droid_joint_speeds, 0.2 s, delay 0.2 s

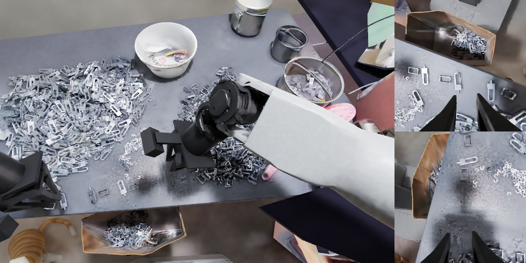R joints -41 -45 67 105 -9 -31 63, 437 -20 106, -20 53 -82, 96 26 -7, 22. L joints 36 66 -63 -117 -13 -25 76, 367 216 120, -24 -26 -93, -37 92 -16, 21. Camera 302 -55 559, 42 -4 -91, -3 -100 3

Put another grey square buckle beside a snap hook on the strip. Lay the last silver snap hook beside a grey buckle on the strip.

[-0.04, -0.06, -0.02, -0.01, -0.02, 0.04, 0.05, 0.76, 0.00, 0.00, 0.00, 0.00, 0.00, 0.00, 0.00, 0.77]
